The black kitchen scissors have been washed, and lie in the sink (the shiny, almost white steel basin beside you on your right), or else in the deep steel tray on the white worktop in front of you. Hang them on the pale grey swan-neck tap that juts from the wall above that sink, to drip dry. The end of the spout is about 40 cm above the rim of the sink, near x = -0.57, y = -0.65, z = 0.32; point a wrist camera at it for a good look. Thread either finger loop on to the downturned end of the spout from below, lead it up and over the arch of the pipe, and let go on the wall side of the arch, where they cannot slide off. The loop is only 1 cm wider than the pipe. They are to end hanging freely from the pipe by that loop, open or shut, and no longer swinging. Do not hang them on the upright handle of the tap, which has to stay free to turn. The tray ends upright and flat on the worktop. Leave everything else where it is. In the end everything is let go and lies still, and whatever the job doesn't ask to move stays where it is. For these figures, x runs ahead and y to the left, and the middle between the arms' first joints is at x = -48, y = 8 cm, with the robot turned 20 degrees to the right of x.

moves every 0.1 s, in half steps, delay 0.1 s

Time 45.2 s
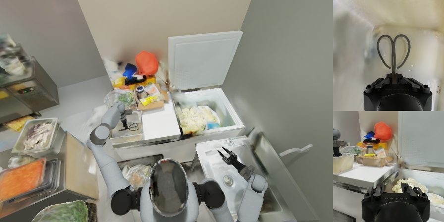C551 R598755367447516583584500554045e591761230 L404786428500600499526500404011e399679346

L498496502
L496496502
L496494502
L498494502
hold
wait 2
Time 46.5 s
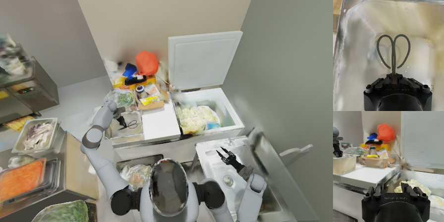C551 R595755366444513582583500556045e591762230 L405775427522597504527498404011e391678339

R480506496502494504500 L522378500519504458490
R478504498504494504500 L539380496520508462490
R476504497506494505500 L572392488517518470490
R474504497506494505500 L591408482515522477490e493472475
R472504497505494507500e501494494 L613424476510528483490e505468489
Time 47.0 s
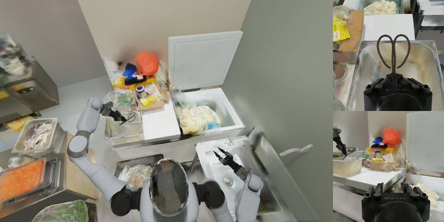C551 R589755365439509579579500561045e591761229 L414747426554583515520504402011e380676327

R468504497505494507500e501490492 L616440472509530489490
R462510496505492507500 L626454466507532489490
R460506496507492507500 L629460464505532489490
R458504495507492507500 L629472458503532490490
R458504495507490507500e500496496 L630480454501532490490
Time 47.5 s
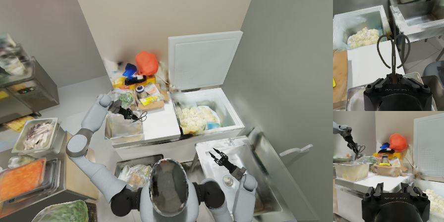C551 R580756364434501575575501566045e589761228 L443734418565576504495510401011e383671327

R456502495507490507500e506492497 L628492450497532488490
R460508494505492507500 L626500447496532485490
R464508494505494507500 L623510445492528485490e536502536
R466504496505494507500 L623514443490526483490e538506540
R470502497506494505500e510494499 L621522443488526481490
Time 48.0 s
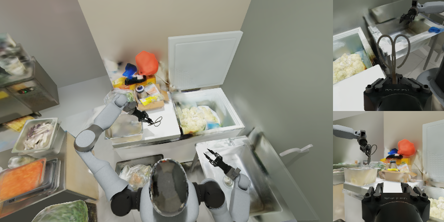C551 R569757363429492570570501572045e588761228 L475733405572567483470509405011e390671335

R472502497506494505500e516490498 L619526441486524478490
R472508495504494504500 L617524440486522478490
R476506497504494504500 L617522438486520478490
R478504498504496504500 L617524438486518476490
R480504500504496502500e510494501 L616524436486518476490
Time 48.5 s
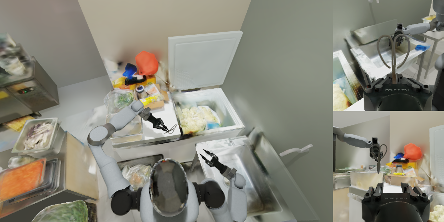C551 R562757362425486565566500575045e589761228 L504739391578549462454505412011e400679346

R480504498504496502500e514490500 L614526432486516478490
R482506496504496504500 L616522432486514476490
R486506498 L601520437486512478490
R488504501502498502500 L591520443488510483490
R488502501e512492499 L573512456492506485490
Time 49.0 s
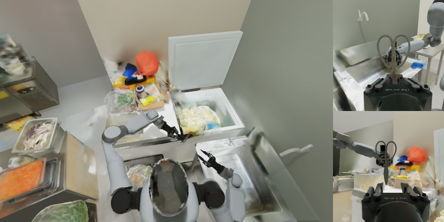C551 R557758361424482562563499577045e591760229 L534746374580528447443505418011e412692355

R490502499502498502500e516490500 L564508463491504487490
R490504497 L547506473493502489490
R492504499502498502500 L537504478495502493490
L519500490
Re506496501 L510496497
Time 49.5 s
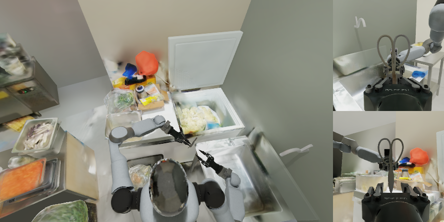C551 R554758361423480560562498579045e592760229 L544748367580520444442505419011e418698358

Re506494499 L504496500
R504504500 L504496500
R504504500 L504496498
R504502500 L504496498
R502502500 L504498500
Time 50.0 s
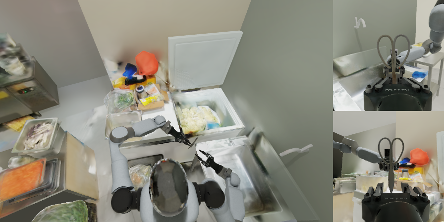C551 R554758361423480560562498579045e593759229 L544748367580520444442505419011e418698358

hold
hold
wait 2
R491496505
R483494510498500500500
R468488517
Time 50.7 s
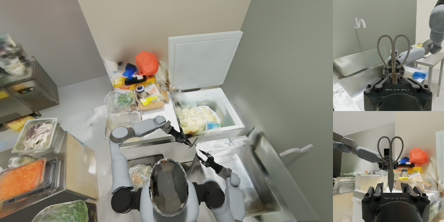C551 R554758362423480561562499578045e593760229 L544748367580519444442505419011e419699358

R459482522498498500500
R455480525
R455480525
R459482524
R466484520
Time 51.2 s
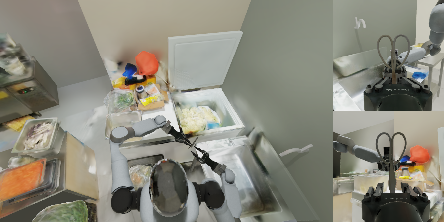C551 R545756368423482561562500578045e594762232 L544748367580519444442505419011e419699358

R474488515
R481490510
R489492505500500500460
R494494501500500500460
R496494500502500500468
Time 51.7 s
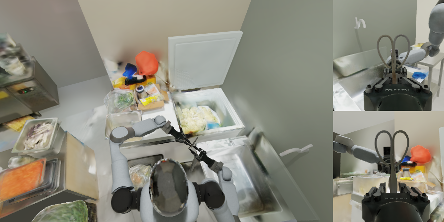C551 R541754371423482562563500578026e594764235 L544748367580519443442505419011e419699358

R494496497502498500483
R494496497500498500483
R494496497500498500483
R494496497
R494496497
R496496498
R496496498
R496496498
R496496498
R496498498
R496498498
R496498498
R496498498
R496498498
R496498498
R496498498
R496498498 L500500500500500500536
R496498498 L500500500500500500536
L500500500500500500530
R505500507 L496502496500502500511
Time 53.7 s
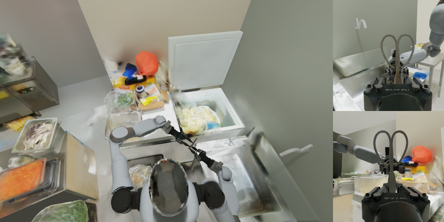C551 R540754370422482560561500579019e594764235 L545747368581519444442505418040e419699358

R506502505 L496502496
R506502503 L496502498
R504502502 L498502498
R504502502
R515504496504508498490 L487498509
R527508491506512497490 L474496517
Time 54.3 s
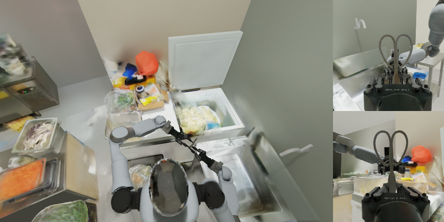C551 R541754370423481561563499578019e592764234 L544747367580519443441505419046e418699358

R545514479508522497490 L456488535
R556514470513528495490 L443484544
R580516468510540497490 L438484552
R602512471510550499490 L438484552
R615510480508554501490e440452441 L447486545e489490495
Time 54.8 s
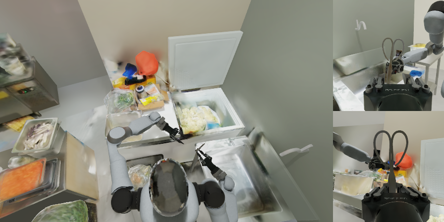C551 R556756365441476577580490559019e579760222 L532745375580519443441505420046e415699357

R618510491504554498490e462458458 L453488539e492488497
R615512496502550496490 L465494528
R619506499504548496490 L473494523
R625500502506548497490e472502497 L487496513
R625496500506548497490e486504500 L495498508
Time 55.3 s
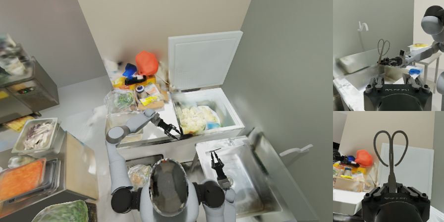C551 R588757364482472594598486515019e564755215 L523743382580519443441505419046e414698356

R617498495506544497490
R620496491508546497490
R622494487508546497490e482524518
R621494483508546497490e498520518
R613496478508544497490
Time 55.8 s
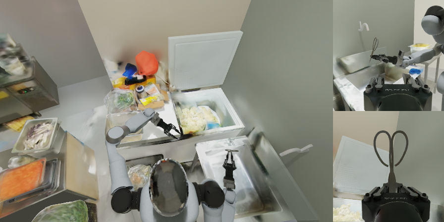C551 R621756362521466592594483472019e558760218 L523742383580519443442506419046e414698356

R613494474512544499490 Le502488500
R614494468512546499490e496536536 Le502488500
R612494466512546497490e506536539
R605494463514544498490
R607492457516548498490
